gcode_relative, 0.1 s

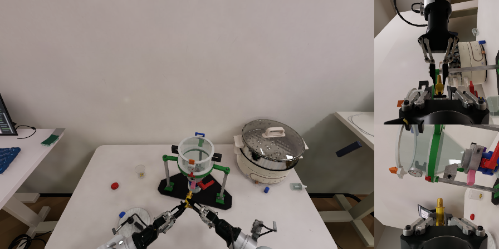R 408 -5 209, 62 79 5, 18 -7 -98, 16. L 391 12 204, 59 -79 16, 18 -7 -98, 30. Camera 100 -9 833, 76 2 -65, 2 -100 -1

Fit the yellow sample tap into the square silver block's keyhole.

T1 G91 G1 X0.0 Y0.0 Z0.0 A0.0 B0.0 C0.0 S0.0
T2 G91 G1 X0.1 Y-0.2 Z-0.5 A-0.1 B-0.3 C0.1 S0.0
